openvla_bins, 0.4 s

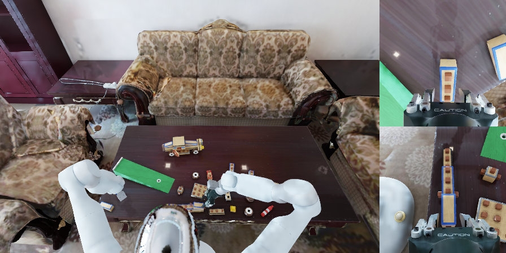R 75 470 1180, -46 64 62, -1 -70 71, 43. L -503 421 1312, -32 35 88, -74 49 -46, 49. Camera 1262, -3 -70 -71

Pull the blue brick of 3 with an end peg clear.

128 128 128 128 128 128 110 123 133 140 128 128 127 125
